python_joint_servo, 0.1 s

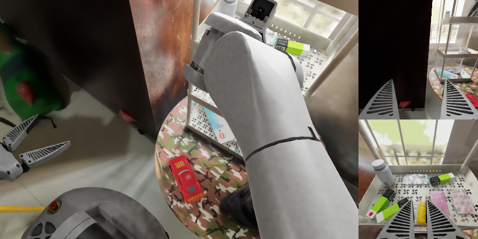R joints 72 -31 -119 -83 151 -28 -45, 751 -93 527, 68 8 -73, 8 -100 -3, 30. L joints 128 -2 -9 -163 -6 16 -7, 341 255 349, 93 -2 -36, -2 -100 1, 119. Camera 329 -198 1019, 34 25 -90, 59 -81 0
right.servo_j([1.255, -0.547, -2.082, -1.451, 2.632, -0.486, -0.778])
right.gripper.move(0.030)
left.servo_j([2.225, -0.042, -0.157, -2.845, -0.107, 0.284, -0.119])
left.gripper.move(0.119)

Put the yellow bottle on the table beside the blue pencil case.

right.servo_j([1.247, -0.544, -2.084, -1.458, 2.629, -0.475, -0.779])
